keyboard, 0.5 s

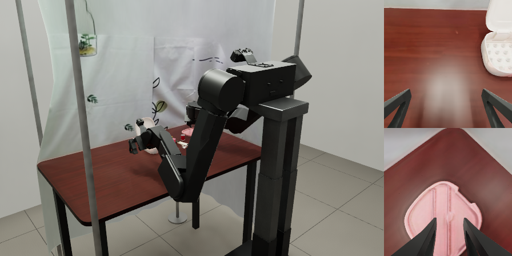R 15 653 1821, 4 82 57, 100 -1 -6, 35. L -236 614 1417, -49 64 58, 77 0 64, 97. Camera 699, 0 34 94, 100 0 0

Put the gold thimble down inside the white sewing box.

R> a14 f2 s3 k1 q5 L> z3
